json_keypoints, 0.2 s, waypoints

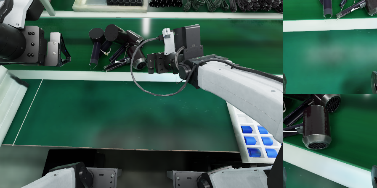R 421 -45 140, 65 39 -66, 36 -92 -18, 98. L 278 245 313, 45 -1 -89, -1 -100 0, 98. Camera 55 5 571, 45 3 -89, 3 -100 -1
{"right": {"points": [343.4, -90.9, 219.1, 399.7, 9.4, 151.0, 442.2, -98.7, 129.3]}, "left": {"points": [224.1, 245.7, 420.4, 277.7, 185.6, 313.6, 279.1, 303.8, 313.2]}}

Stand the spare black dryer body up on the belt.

{"right": {"points": [351.4, -77.2, 200.0, 402.9, 27.1, 134.0, 449.7, -78.6, 109.3]}}
